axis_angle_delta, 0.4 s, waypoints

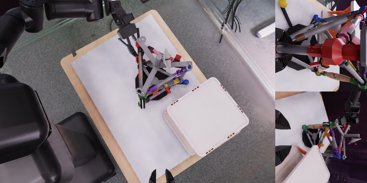R 297 -303 273, 47 76 -46, 85 -52 1, 32. L 503 170 115, 0 -87 -50, -100 0 0, 16. Camera 270 -193 1102, 13 21 -97, 85 -53 0

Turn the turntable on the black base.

right rotation: -0.41 0.87 -0.29 0.1; gripper: 3.4
left position: 0.1 -0.1 0.0; rotation: -0.22 -0.47 -0.86 0.6; gripper: 1.6
